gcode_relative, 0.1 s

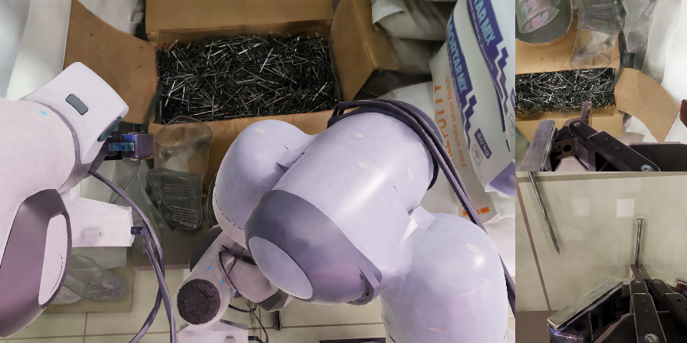R 195 62 14, 15 0 -99, 1 100 0, 2. L 342 175 501, 46 -1 -89, 2 100 0, 88. Camera 81 -16 1030, 37 -3 -93, -4 -100 1

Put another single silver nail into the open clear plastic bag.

T1 G91 G1 X0.1 Y0.7 Z4.0 A0.0 B0.0 C0.0 S0.3
